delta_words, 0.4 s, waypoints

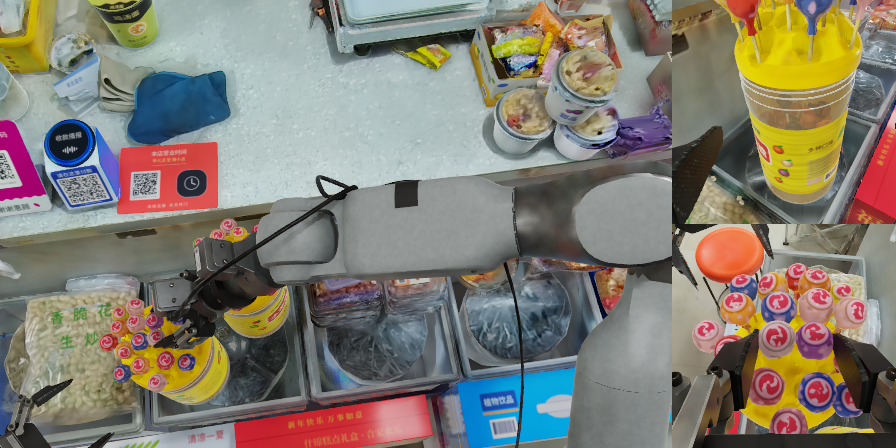R -252 886 197, -69 71 -16, -23 -1 97, 51. L -362 980 100, 68 34 65, 69 0 -73, 100. Camera 925, 0 93 37, 100 0 0

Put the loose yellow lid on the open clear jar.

R down 6 near 1 tipaway 0 close 41 L right 0 cw 1 tipleft 1
